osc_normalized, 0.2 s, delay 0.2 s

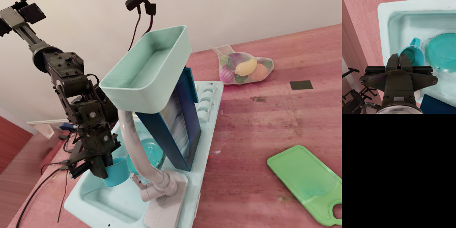R 223 -252 151, -3 -51 -86, 18 84 -51, 7. Camera 440 -325 378, -32 62 -72, 94 15 -29

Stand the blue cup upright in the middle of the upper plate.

[0.007, 0.057, 0.002, 0.163, -0.029, -0.144, 1.00]
